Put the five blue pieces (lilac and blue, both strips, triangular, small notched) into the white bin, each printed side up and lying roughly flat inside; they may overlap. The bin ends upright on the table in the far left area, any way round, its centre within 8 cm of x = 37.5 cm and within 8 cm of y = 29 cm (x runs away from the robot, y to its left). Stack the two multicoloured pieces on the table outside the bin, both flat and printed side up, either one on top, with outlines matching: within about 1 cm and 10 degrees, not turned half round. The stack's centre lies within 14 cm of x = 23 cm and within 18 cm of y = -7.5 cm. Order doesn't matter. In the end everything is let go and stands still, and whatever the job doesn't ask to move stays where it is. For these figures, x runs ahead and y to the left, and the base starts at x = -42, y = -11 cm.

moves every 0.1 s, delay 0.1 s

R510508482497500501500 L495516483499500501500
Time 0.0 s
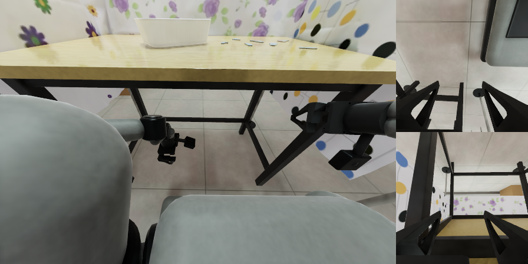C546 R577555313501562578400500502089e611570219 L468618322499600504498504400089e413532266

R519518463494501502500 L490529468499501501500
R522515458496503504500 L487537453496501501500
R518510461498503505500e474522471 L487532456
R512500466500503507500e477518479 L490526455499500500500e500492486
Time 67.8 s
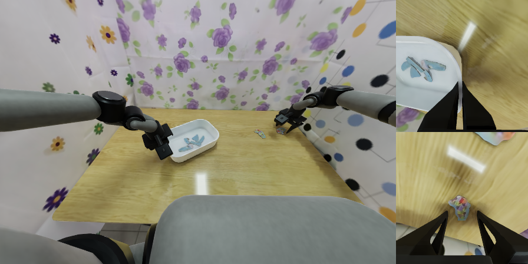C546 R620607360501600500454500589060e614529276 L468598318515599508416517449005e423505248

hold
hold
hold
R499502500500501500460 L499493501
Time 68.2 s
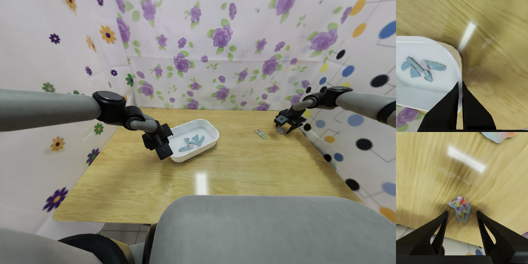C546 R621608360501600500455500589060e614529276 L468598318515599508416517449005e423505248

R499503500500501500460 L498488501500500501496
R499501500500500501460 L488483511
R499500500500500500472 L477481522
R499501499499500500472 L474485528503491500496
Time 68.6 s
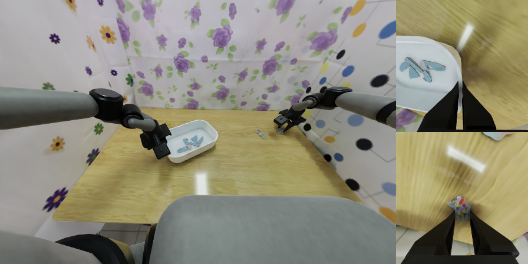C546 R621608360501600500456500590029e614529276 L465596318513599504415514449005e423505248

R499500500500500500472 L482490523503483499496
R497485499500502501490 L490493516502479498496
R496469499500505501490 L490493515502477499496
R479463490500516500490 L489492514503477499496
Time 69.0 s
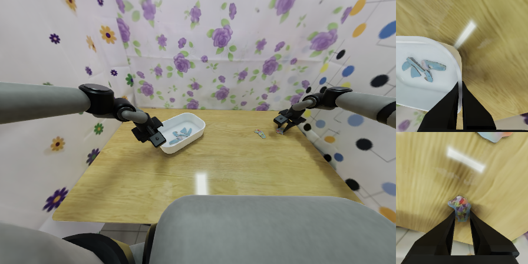C546 R620607359499600499458500591029e614528275 L457595325511599508430513430005e423505248

R462461486501526499490 L492491512503478499496
R448475480500529499490 L491491513503477500496
R448486481501533499490e502488488 L491491514503477500496
R447493480501535500490e500497499 L491491514503479500496
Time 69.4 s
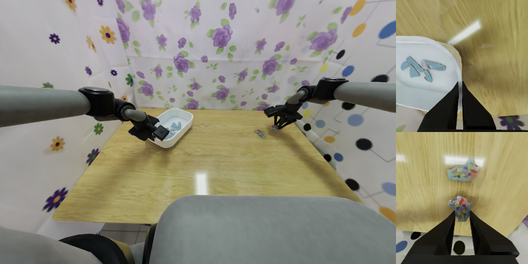C546 R604597353501600500495501600029e615519269 L452595328507599511457513411005e423505247

R446497478500535501490 L492491514502481500496
R446499478499534500490 L490492517503484500496
R443496480500532500490 L488492520503488500496
R449498485501522501490 L483495523503494500496
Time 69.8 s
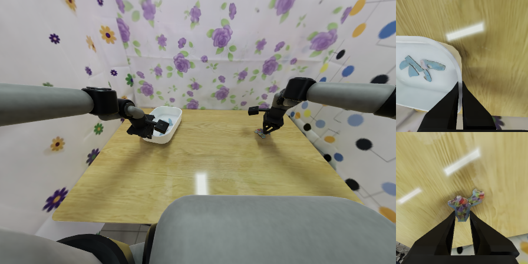C546 R583597345501600500547500589029e614521272 L448595331504599512481512403005e423505248

R461506486499515501490 L480498524503498500496
R478513486497511500490 L487502519503500500496
R487510492498506500490 L494506514
R493506498500504500490 L499505510
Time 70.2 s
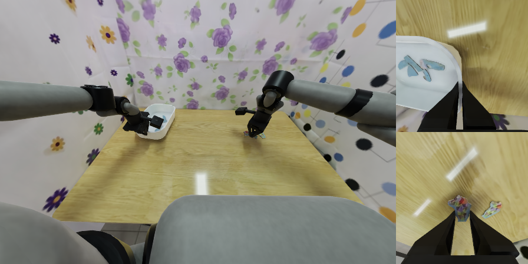C546 R568599340500600500564500577029e611531281 L441597337502599513486513402005e423506252

R494505499501504500490 L501502508
R494507498500503501490 L502499506
R496509498499503501490 L502499505
R499511499e497498502 L502499505
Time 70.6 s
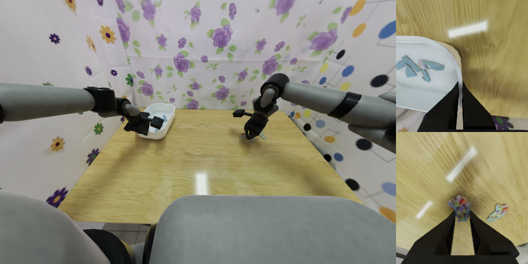C546 R566602339500600501567499574029e610533282 L441598338502599514486514402005e423507253

R498511499500502500490e497493501 L502499505
R499507500 L501499505
R498502504 L501499503
R499500503 L501499502
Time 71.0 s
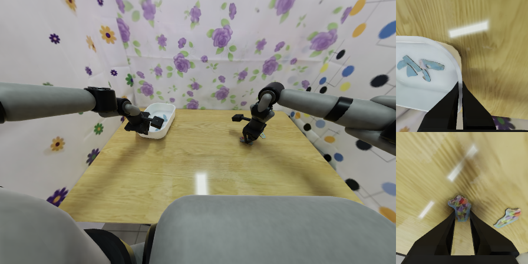C546 R566607338500600499569501572029e609534283 L441598339502599515485515402005e423507253

R500499503e498490500
R500498502e498489500
R501495502
R500496501
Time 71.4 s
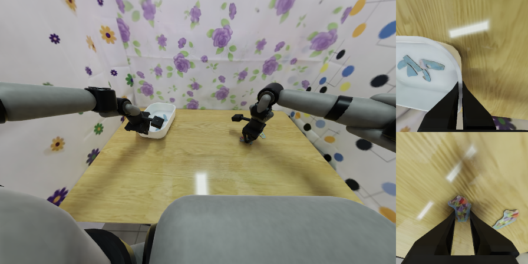C546 R566608339501600501569499572029e608532283 L441598339502599516485516402005e423507253

R499497500
R499498500
R499497501
R500498500
hold
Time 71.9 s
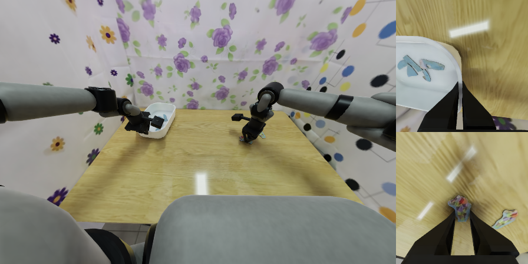C546 R566607339500600501569499572029e608532283 L441598339502599516485516402005e423507253

hold
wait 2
R500499500500500500533 L500499499500500500540
R500499500500500500533 L500499499500500500540
R500499500500500500529 L500497500500500500532
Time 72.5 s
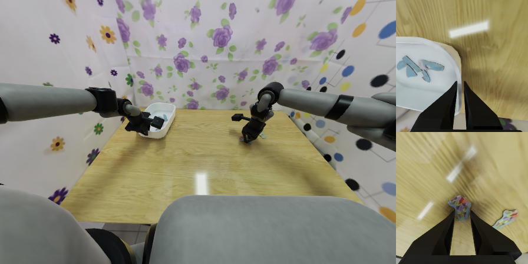C546 R566607339500600501569499572042e608532283 L441599339503599515485515402024e423508254

R500499500500500500509 L499494502501500500511
L499496501
L499497501
L499497501
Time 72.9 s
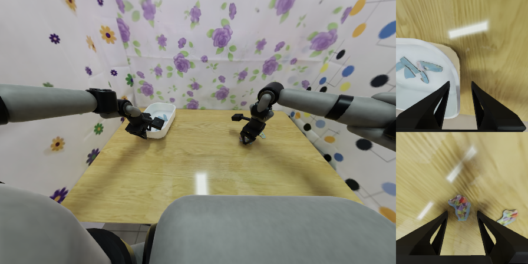C546 R566607339500600501569499572061e608531283 L441599339503599515485515402045e423508253

L499498500
R504487502500503500500 L499493499
R507476503500505500500 L499487498
R521476511501513499500 L498475497
R531483515501519499500e497476496 L499466496
R535492515500521498500e494476497 L499462496
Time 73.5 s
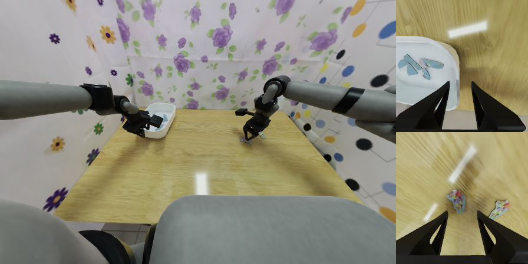C546 R569601341498600499578502563061e608528282 L441594338502599514485514402045e423506251

R530493515501520498500 L498464495
R525496516502519499500 L498473496
R522502513501517500500 L500481497
R520510510500515499500e491493505 L500491498
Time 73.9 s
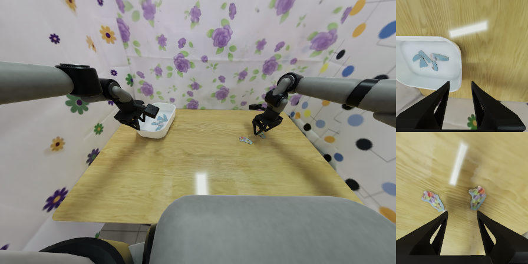C546 R582600346499600500593501538061e606522282 L440582337502599515485515402045e423503245

R516514509500513499500e489493507 L501496499
R507513507500507500500 L500498499
R499511506501503501500 L500498499
R498511502 L500498499
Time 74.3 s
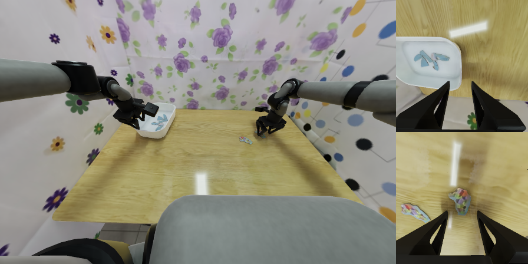C546 R589606349500600500597500523061e604521284 L440581337502599515485515402045e423502245

R498510499e492494504 L500498499
R500505499e492491503 L500498499
L500498500
L500498500
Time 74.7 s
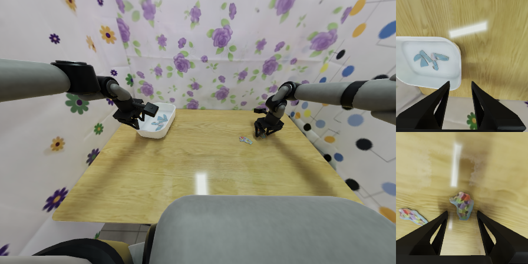C546 R588608349499600500598501522061e602520285 L440581336503599515485515402045e423502244

hold
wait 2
R499500501500500500460
R499501501500500500460
R500500500500500499460
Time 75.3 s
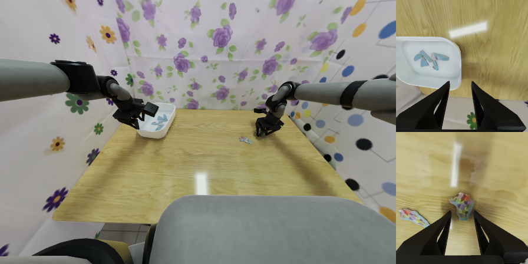C546 R588608349499600501598500522038e602520285 L440581336503599515485515402045e423502244

R500500499500500500472e496494501
R499500499500500500472e496494501
R499500500500500500472
R496487498500496500490
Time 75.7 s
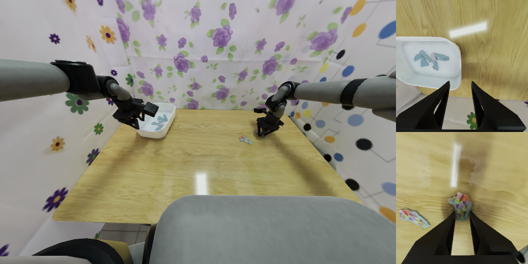C546 R588608349500600501598500522029e601518285 L440581336503599515485515402045e423502244

R494474495499493500490
R480471489500483500490
R469473488502474500490e498474488
R465486483500474500490e497481492
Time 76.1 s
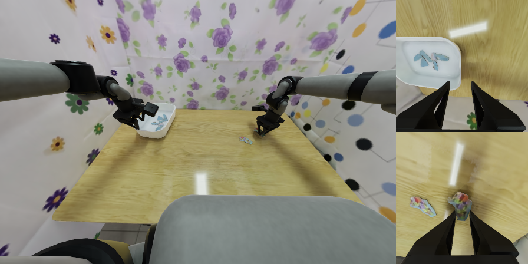C546 R583602346500600500593500538029e601515283 L440581336503599515485515402045e423502244

R471492486500477499490
R474499487500480500490
R475503487500483500490
R484509490500489500490
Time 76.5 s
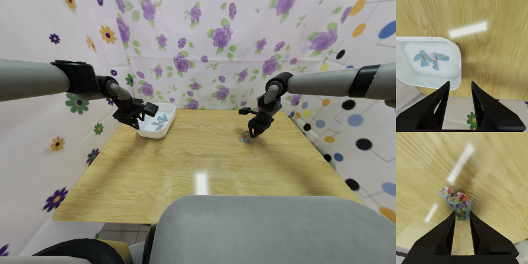C546 R570601340500600500576500565029e601511281 L440581336503599515485515402045e423502244

R489512495500493501490
R495510498500496500490
R498509496
R499504498
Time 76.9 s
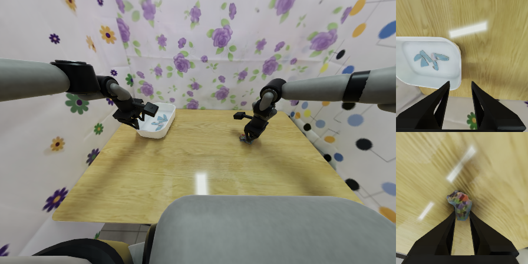C546 R567605339500600501570499571029e600512282 L440581336503599515485515402045e423502244

hold
hold
hold
R500499500500500500533
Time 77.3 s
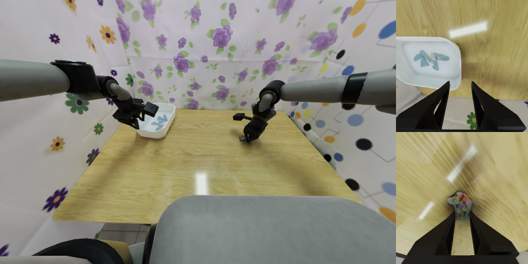C546 R567606338500600500570500572029e600513282 L440581336503599515485515402045e423502244

R500498501500500500533
R499498500500500500529
R500498500500500500508
hold
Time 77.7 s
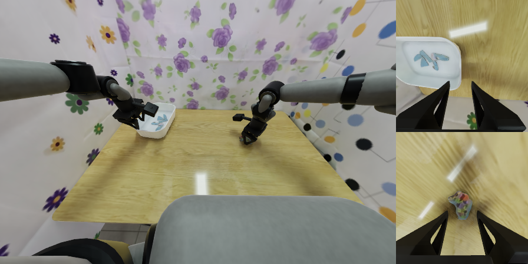C546 R567607338500600500569500572060e600513282 L440581336503599515485515402045e423502244

R500498500
hold
R500489500
R500480500
R500463500
R501453499
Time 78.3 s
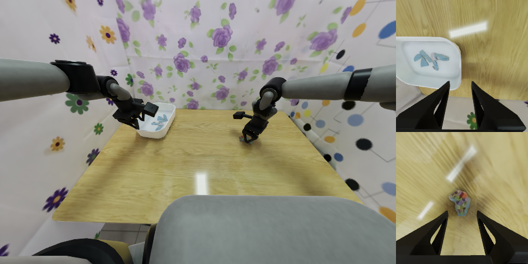C546 R567602338500600500569500572060e600510281 L440581336503599515485515402045e423502244

R500458502
R501471501
R502486498
R502494498
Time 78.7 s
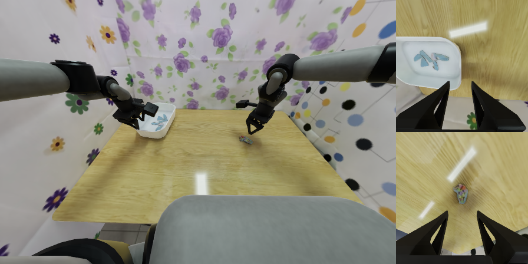C546 R566589338500600500569500572060e599504277 L440581336503599515485515402045e423502244

R501497499
R501498499
R501498499
R501498499
R500498499
hold
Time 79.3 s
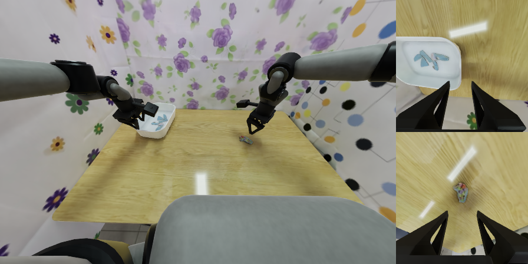C546 R566588338500600500570500572060e599504277 L440581336503599515485515402045e423502244

hold
hold
hold
hold
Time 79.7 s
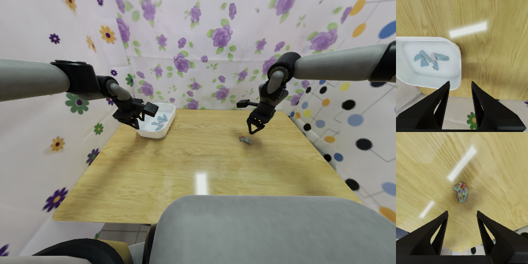C546 R567588338500600500570500572060e599504277 L440581336503599515485515402045e423502244

hold
hold
hold
hold
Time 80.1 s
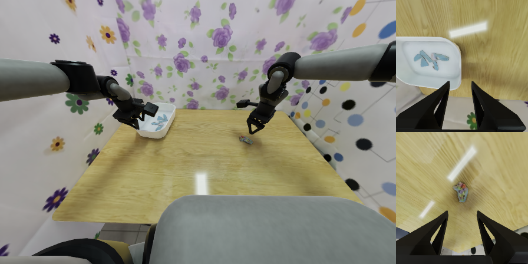C546 R567588338500600500570500572060e599504277 L440581336503599515485515402045e423502244

hold
hold
hold
hold
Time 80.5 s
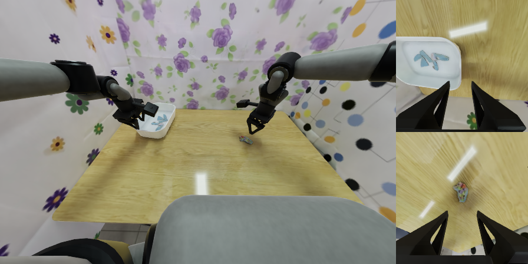C546 R566588338500600500570500572060e599504277 L440581336503599515485515402045e423502244

done
